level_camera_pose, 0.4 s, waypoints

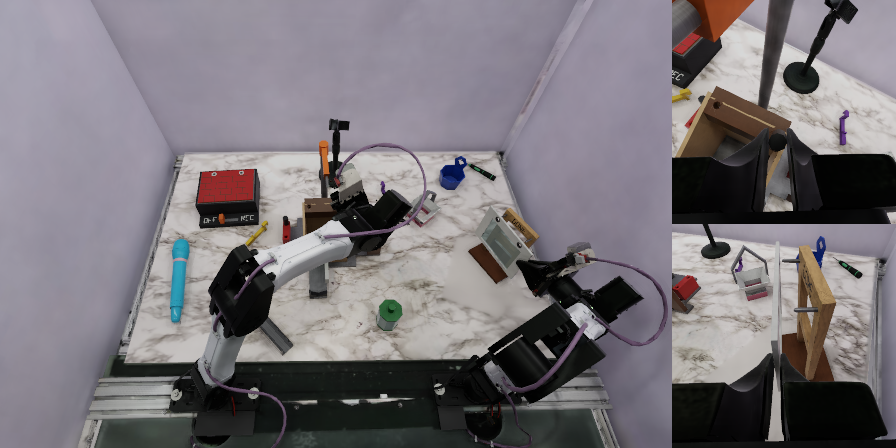R 473 794 427, -39 10 92, 92 4 39, 5. L 30 734 566, -39 25 89, 87 -22 44, 16. Camera 954, 1 83 56, 100 -2 0
R618698357461510592592504539005 L507684392461525589587478544016

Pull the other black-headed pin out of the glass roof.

R619697357460509591592507539000 L507685391461525589588481544000
